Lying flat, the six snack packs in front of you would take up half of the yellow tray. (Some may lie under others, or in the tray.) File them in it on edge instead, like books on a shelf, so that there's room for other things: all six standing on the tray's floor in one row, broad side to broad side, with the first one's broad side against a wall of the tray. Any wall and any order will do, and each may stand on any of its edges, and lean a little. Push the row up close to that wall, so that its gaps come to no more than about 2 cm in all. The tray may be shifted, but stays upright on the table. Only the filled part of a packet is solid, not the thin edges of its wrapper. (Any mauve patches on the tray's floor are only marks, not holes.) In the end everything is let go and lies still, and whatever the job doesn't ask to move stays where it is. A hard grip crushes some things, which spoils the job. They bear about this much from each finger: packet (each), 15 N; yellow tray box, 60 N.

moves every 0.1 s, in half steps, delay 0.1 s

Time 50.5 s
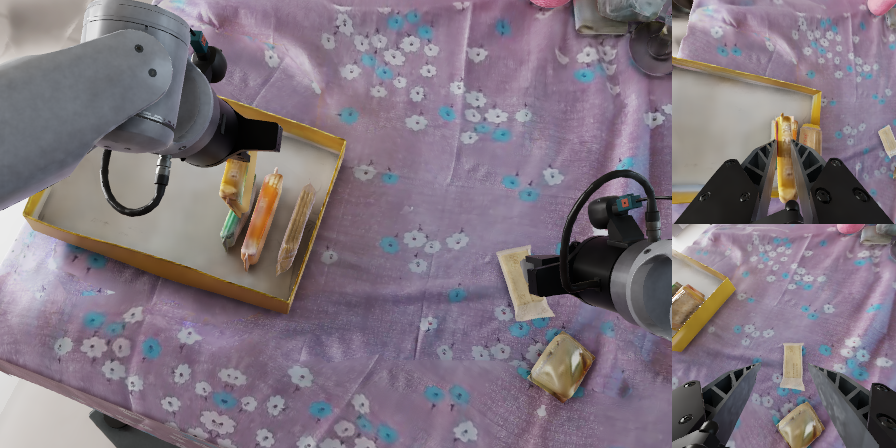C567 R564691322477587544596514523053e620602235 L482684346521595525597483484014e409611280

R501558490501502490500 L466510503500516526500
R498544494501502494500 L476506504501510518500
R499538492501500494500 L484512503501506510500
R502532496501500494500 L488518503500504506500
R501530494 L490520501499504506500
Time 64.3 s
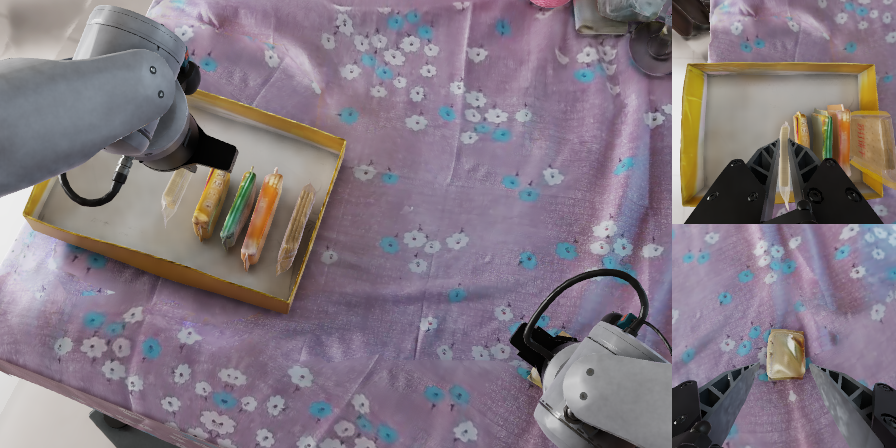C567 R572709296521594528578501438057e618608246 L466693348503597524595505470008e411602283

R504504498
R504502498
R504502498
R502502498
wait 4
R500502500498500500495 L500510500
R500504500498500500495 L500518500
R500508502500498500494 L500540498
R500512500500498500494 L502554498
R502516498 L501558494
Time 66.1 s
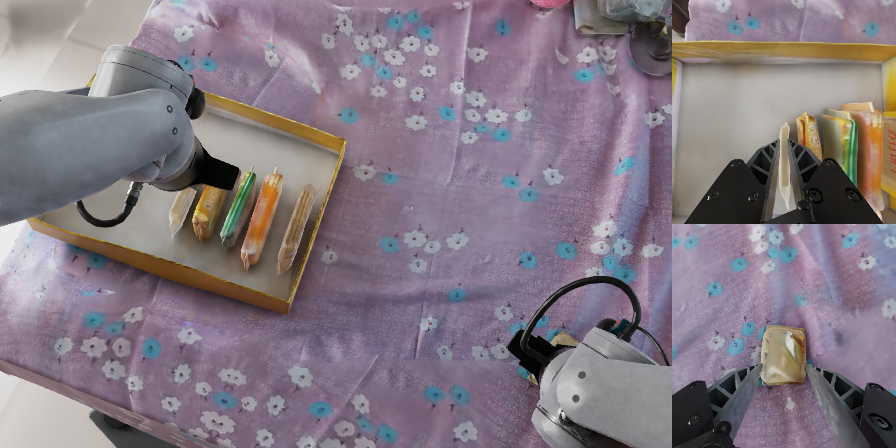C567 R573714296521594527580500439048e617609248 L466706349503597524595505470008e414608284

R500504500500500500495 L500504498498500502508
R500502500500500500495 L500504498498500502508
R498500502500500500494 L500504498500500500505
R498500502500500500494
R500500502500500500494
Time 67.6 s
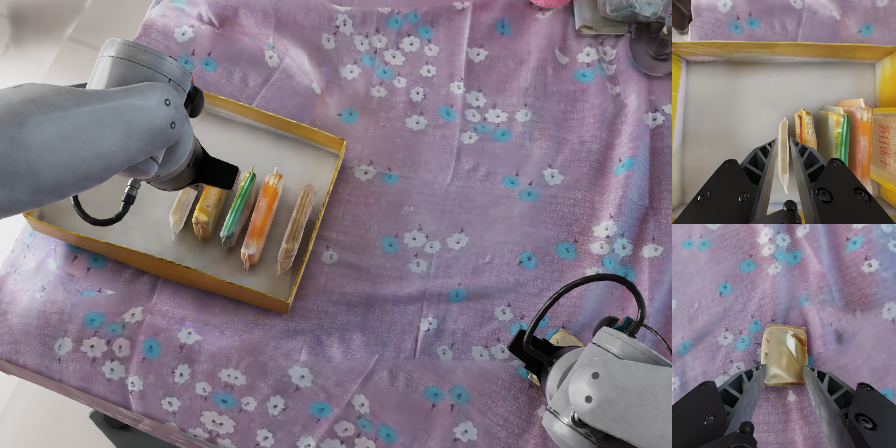C567 R571710296515595528582504443037e618607244 L466701347502597523595505470015e413604284

R449448536510482525500 L508426505501498494500
R441458541510482521500 L518444501501496488515
R443468539507486517500 L524462496501494482515
R441474537507486517500 L525472492500492480508
R439476537507484517500 L527474492498490478500
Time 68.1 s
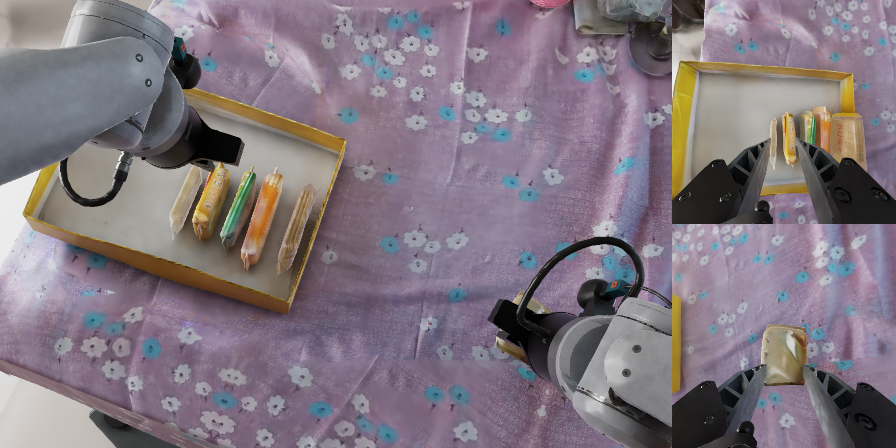C567 R558699304492593535587523457037e619604239 L470688346512597522596495474029e409599282

R439476537507484517500 L533476491498490476500
R441474537507484517500 L531478491500490476500
R441474537507484517500 L531482487498492476500
R439474537507486517500 L533480487498490476500
R441476535505486516500 L531480489498490476500
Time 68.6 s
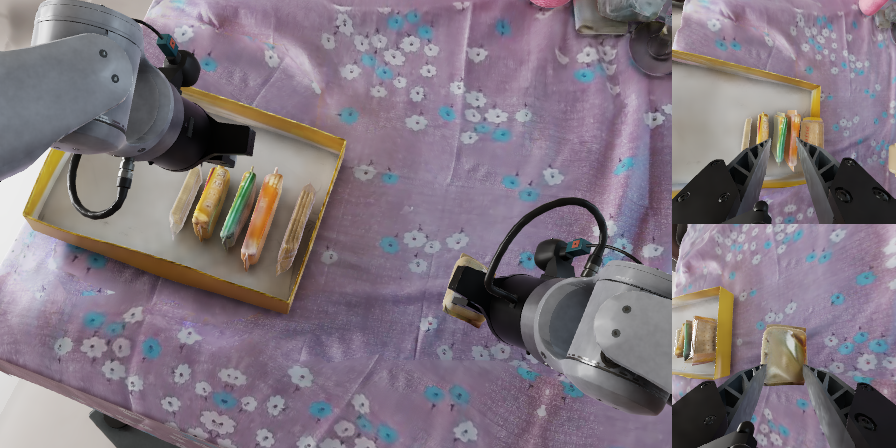C567 R542694312472588538587540470037e618605245 L479683343530593523595474483030e405600278

R441476535505484516500 L531482487498492476500
R437474537507484517500 L531482487498490476500
R439474535507484517500 L533482487496490476500
R439474535507484515500 L533480487496492476500
R439474535507484517500 L531480487498490476500
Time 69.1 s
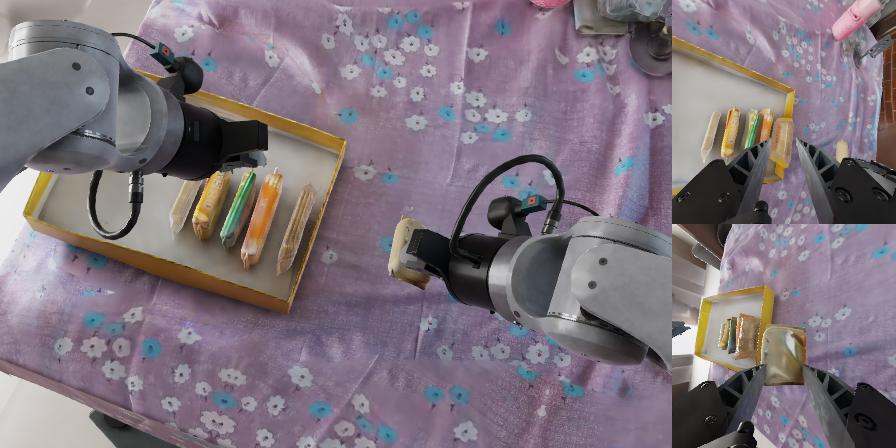C567 R527688321454581537582554484037e615607253 L488678340548585524588453491030e401602274

R439474533505484518500e483518534 L531482487498490476500
R448480530505488514500e484518529 L527484488498492480500
R456486522503490512500 L521486490499494484500
R463490515503490510500 L519488492499496486500
R471490514503492508500 L516492495499496488500
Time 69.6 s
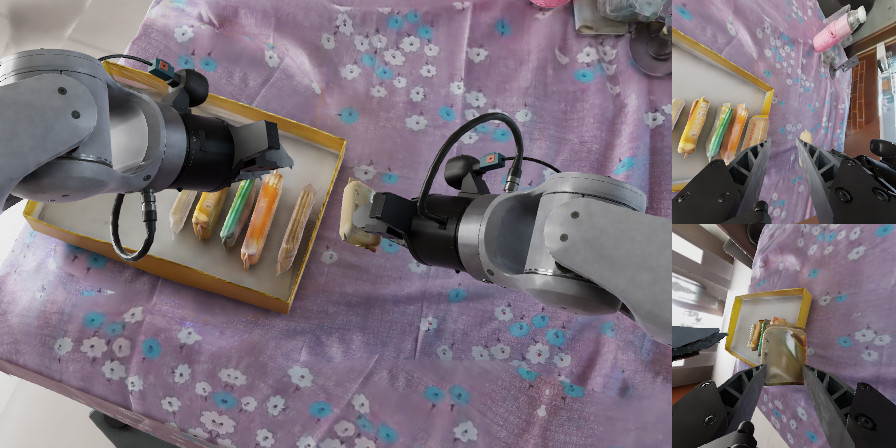C567 R514683328440572535576565495037e612609261 L495674337561575526578438498030e398605271

R477492510502494506500 L512492495499496490500
R481492510502496504500 L508494495499496492500
R485494507500496504500 L506494498500498494500
R486494505500496504500 L506494498500498496500
R486496505502496504500 L508494499500498496500
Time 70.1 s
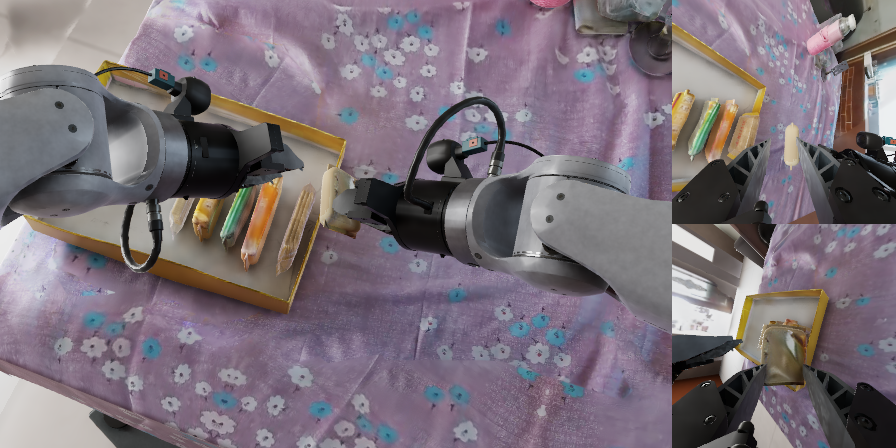C567 R509681331435569533573569499037e610610264 L497673336565571527573432501030e397606270

R486494505502496504500 L508494497500498494500
R486496505500496504500 L508494497500498494500
R490496505 L504496500
R494498500 L502496500
hold
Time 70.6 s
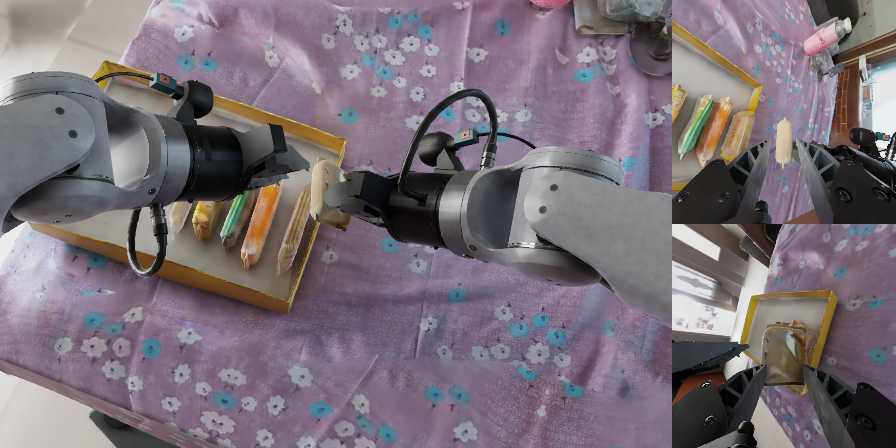C567 R507680332433567532571571501037e609611266 L499672335567569528571430502030e397607270

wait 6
L510508505500500500495
L521516508500500500495
L533526509500500500494
L539532511500500500494
L531528506498502500495
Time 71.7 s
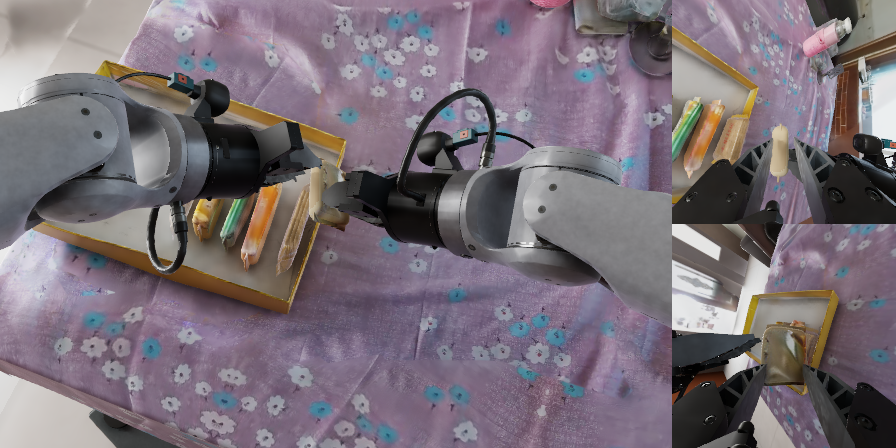C567 R507680332433567532571571502037e608611266 L504675338567568529571429502023e400608273

L518520503
L508510501500500500494
L504506498500500500495
L504502496500502500494
L504500496500502500494
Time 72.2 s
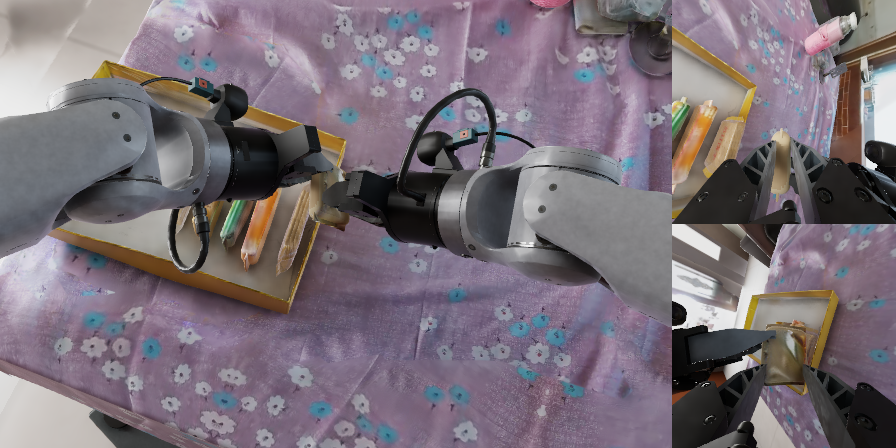C567 R507680332433567532571571502037e608611266 L506678339567568529571430503015e403610275

L504500496500502498495
L506500496
L506498496
L506498498
L506498498
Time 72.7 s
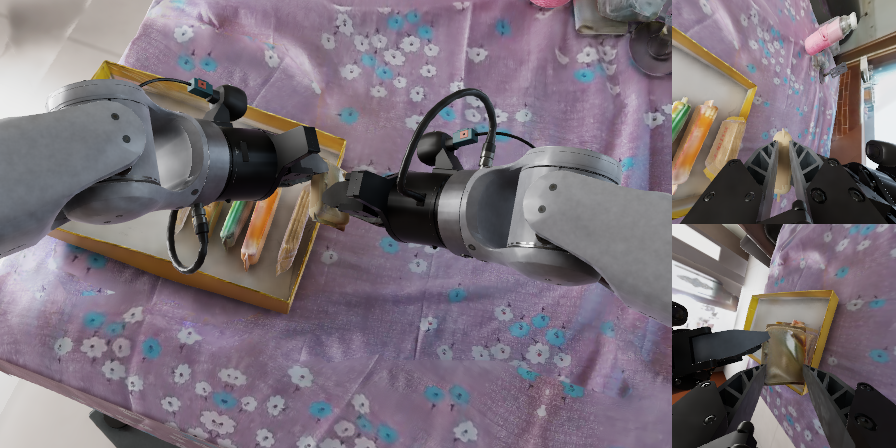C567 R507680332433567532571571502037e608611266 L506678339567568529571429503010e403610275

R500500500500500500517 L506498496
R500500500500500500517 L506498496
R510490495500500500510
R519482492 L496502502
R542470493 L488504505500500506500
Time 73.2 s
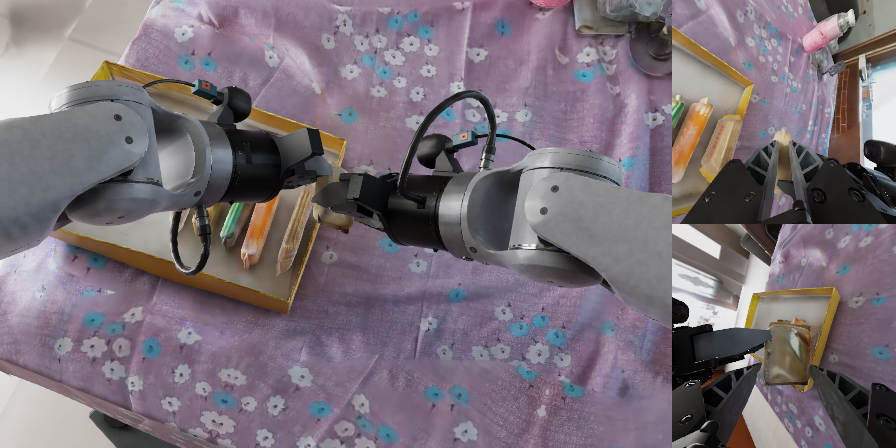C567 R507679330432567531570571502053e609610264 L507678338568568528570429502010e403610276

R555464491 L479504508501502510500
R554472496 L459504515504508520500
R542482501 L439508519504510530500
R524490502 L430508526505510534500
R510494505 L430508526505512536500
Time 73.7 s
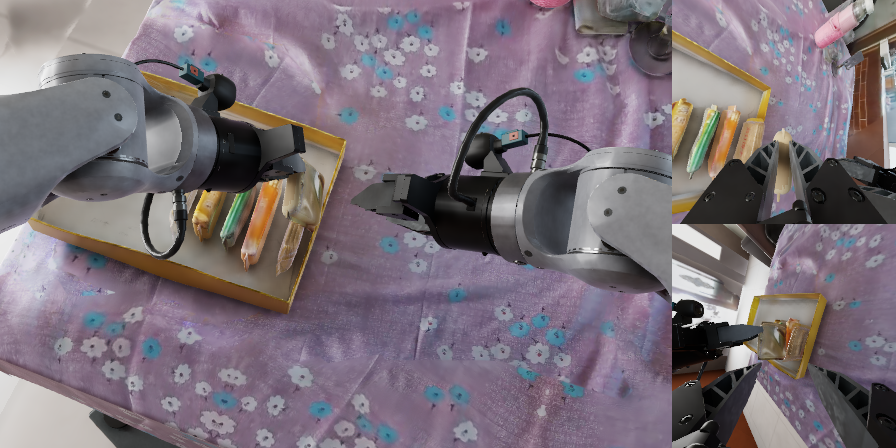C567 R516673328432567531570571502053e614607256 L498680340558578525581441496010e403607276

R504498506 L428506526505512536500e504488506
R504498504 L430506524505512536500e506492505
R504498504 L432506526505512534500
R504498504 L430506524505514536500
R504500504 L428506524505512536500
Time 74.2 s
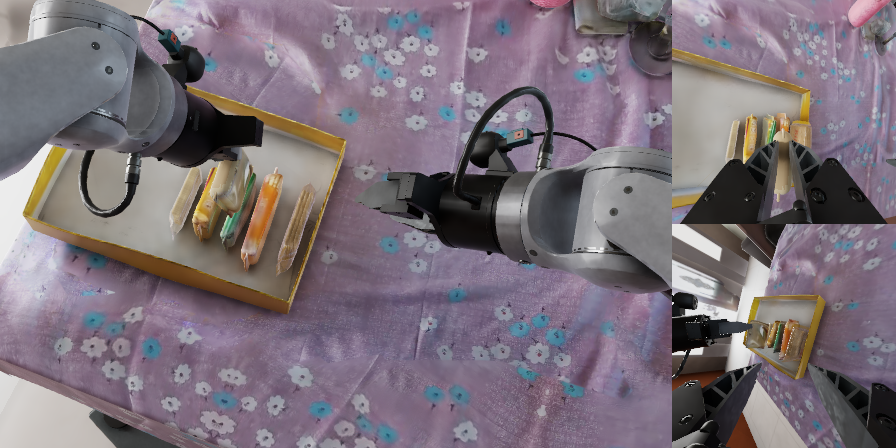C567 R517673328432567531570571502053e614607256 L480683345533592522594470483010e405603278

L430506524505512536500
L457504516504508522500
L463504515503506518500
L455508514504508522500
L457508514504506520500
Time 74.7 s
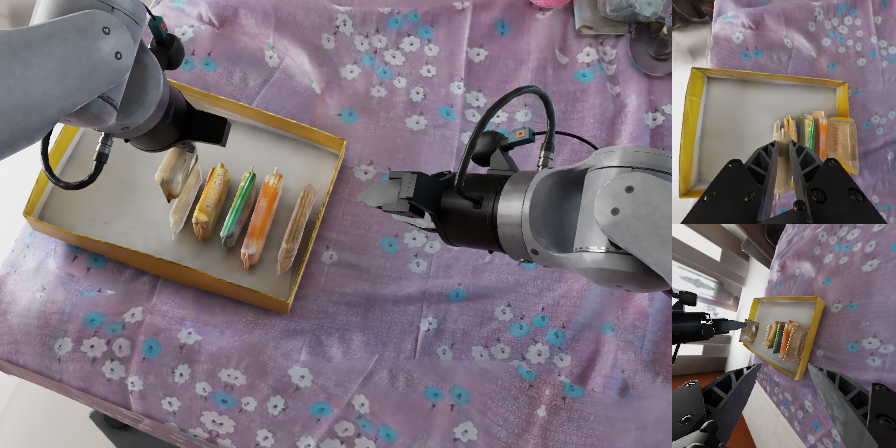C567 R517673328433567532571571502053e614606255 L467685349512597522596494474010e408600280

L471514508501504512500
L481518508501502508500e511488507
L486522503500502506500e513486509
L486514505503502508500
L488510505
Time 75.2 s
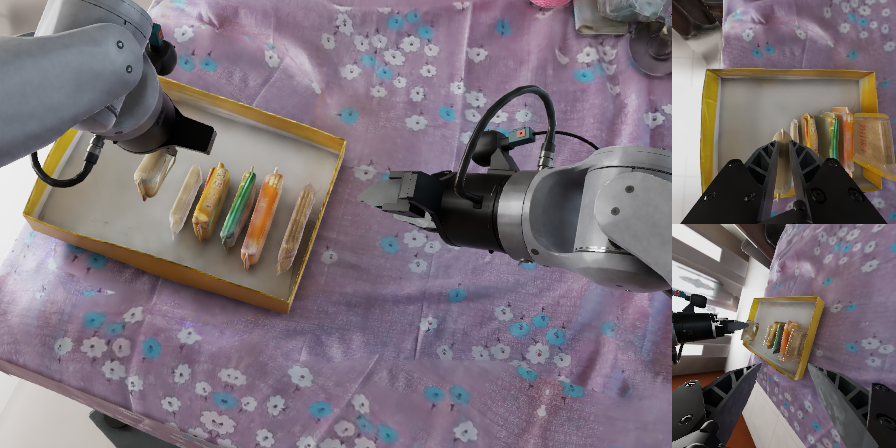C567 R517673328433567532571571502053e614606255 L461689350504597523595503470010e410598282

L492510505
L494514502
L496516500e511492507
L496514500e511488507
L494504504
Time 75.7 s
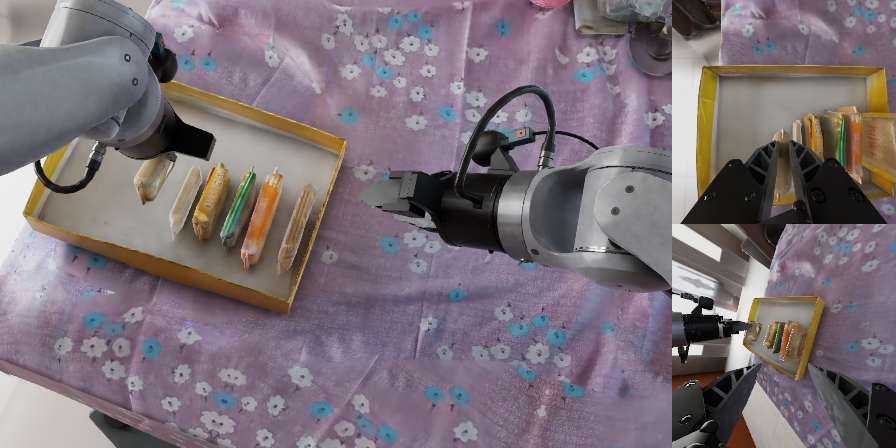C567 R517673328433567532571571502053e614606255 L461692350503597523595504470010e411598282

L496500504
L496498504
L496498502
L496498502
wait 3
L498508500
L498518500
L500540498
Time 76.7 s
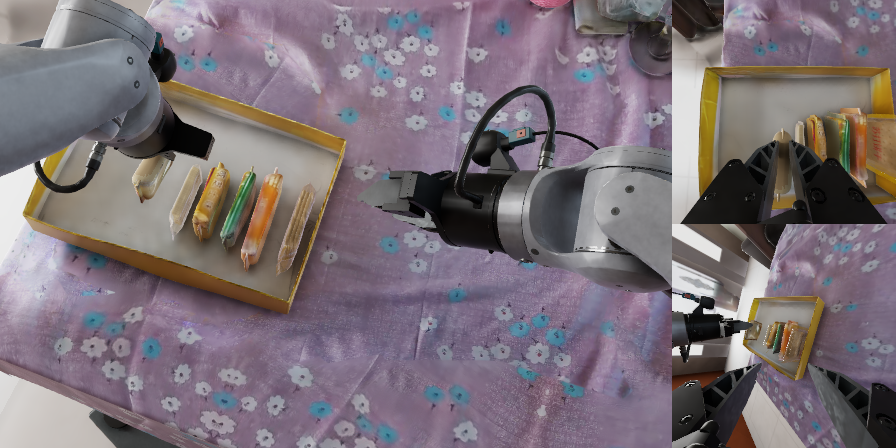C567 R517673328433567532571571502053e614606255 L460693351503597524595505470010e411597283

L502556496
L501558494
L501552494
L502536496
L502524496
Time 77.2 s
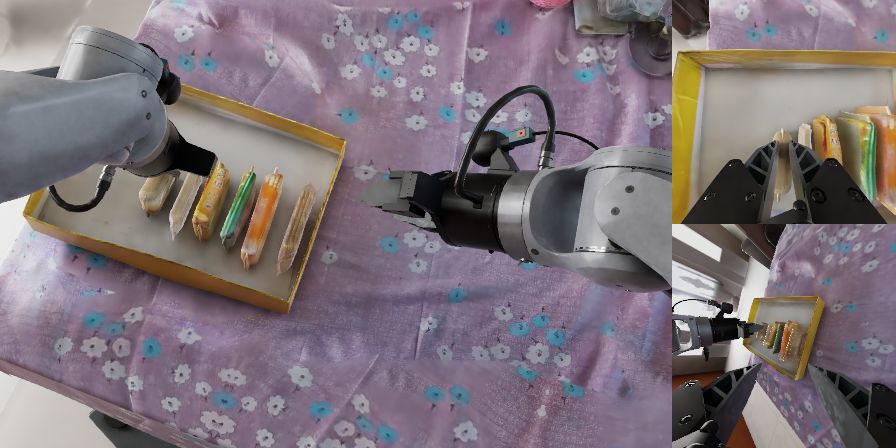C567 R517673328433567532571571502053e614606255 L460704351503597524595505470010e414602284

L502512498e511496507
L502510496e511494507
L501508494498500502508
L502506496498500502508
L502504498498500500505
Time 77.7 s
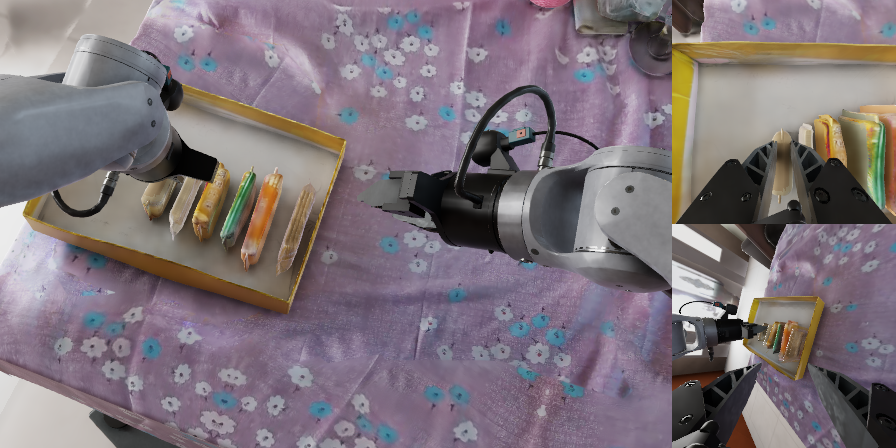C567 R517673328433567532571571502053e614606255 L460706351502597524595505471015e415602285

hold
hold
hold
L500490498
L500480500
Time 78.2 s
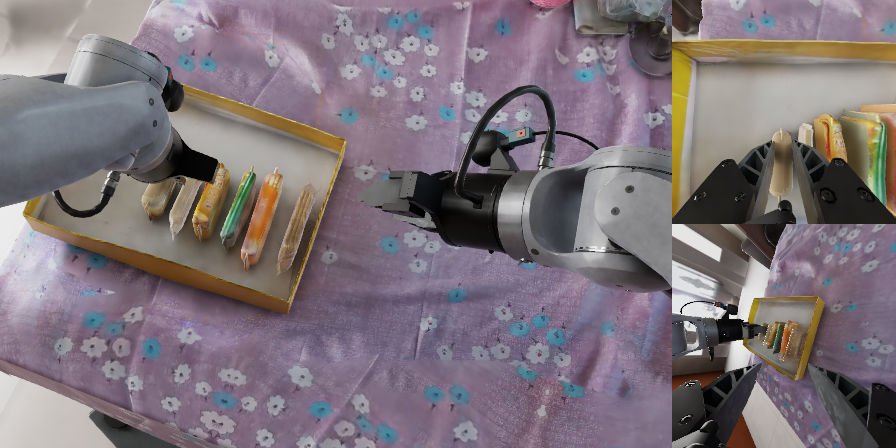C567 R517673328433567532571571502053e614606255 L460706351502597523595505471018e415602285

L500458504502502500500
L500442504502504500500
L499450506502514500500
L497466506500524500500
L494484500498532500500
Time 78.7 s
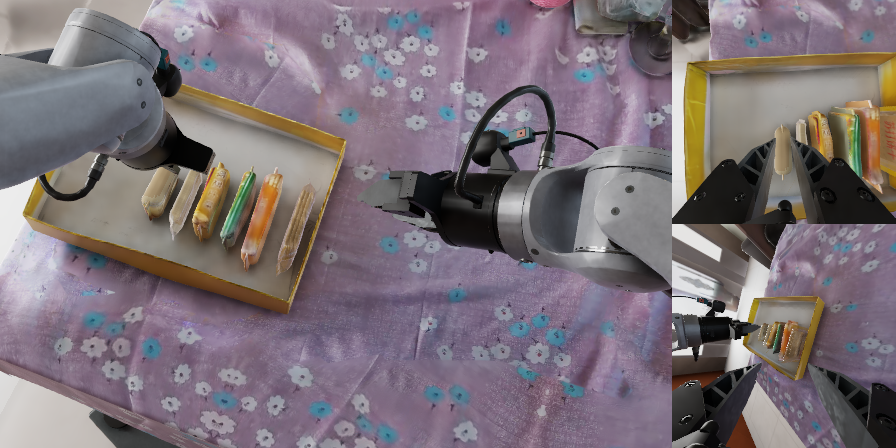C567 R517673328433567532571571502053e615606255 L460697350504597523593505463018e413597284

L492492503500534500500
L488498501498534502500e506476501
L488498501498536502500e512470505
L488496505500538502500
L490496503500536502500
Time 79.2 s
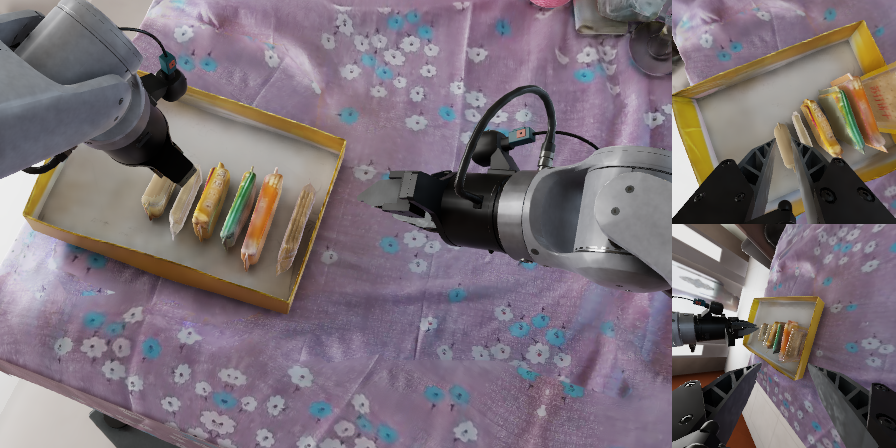C567 R517673328433567532571571502053e615606255 L459697350511598518575504434018e414593284

L492496503500536502500
L494496502498536502500
L490498503498536502500
L490498503500536502500
L490498503500536502500
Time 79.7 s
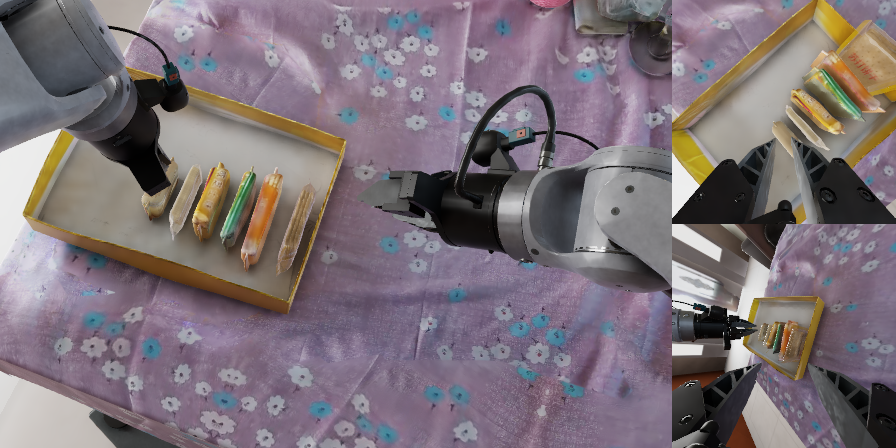C567 R517673328433567532571571502053e615606255 L458697349515598512548503412018e417590285

L492496503498538500500
L490496503498536502500
L490498503500536502500
L494498500500538502500
L492498501500536502500
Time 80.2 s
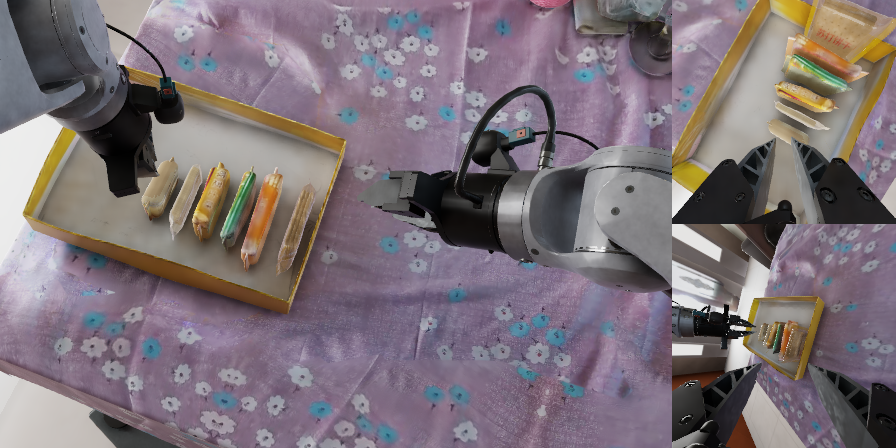C567 R517673328433567532571571502053e615606255 L456697349518598505514502401018e421589287

L492498503498536502500
L490498503498538502500
L492500501498536500500
L492502499498534500500
L494502500500524502500
